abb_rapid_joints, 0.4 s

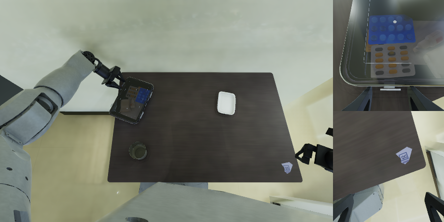R joints 59 -65 -29 127 -122 -47 -59, 279 -448 205, 9 -2 -100, -25 -97 0, 89. L joints 39 41 -55 -40 14 -32 81, 580 365 46, -16 -69 -71, -98 21 1, 44. Torso joints -186. Base. Head 8 69. Camera 153 67 826, 37 5 -93, 13 -99 0
T_ROB_R: MoveAbsJ [58.9,-64.6,-29.1,127.3,-122.4,-46.7,-59.4], vmax, fine, tool0;
T_ROB_R: g_MoveTo 88.8;
T_ROB_L: MoveAbsJ [39.2,41.0,-54.8,-40.4,14.5,-32.4,80.7], vmax, fine, tool0;
T_ROB_L: g_MoveTo 44.2;
Set_torso [-186.1];
Set_base [0.0,0.0,0.0];
Set_head [7.8,68.6];

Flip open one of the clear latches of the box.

T_ROB_L: MoveAbsJ [39.5,40.9,-56.3,-40.2,15.0,-32.4,80.0], vmax, fine, tool0;
T_ROB_L: g_MoveTo 26.7;
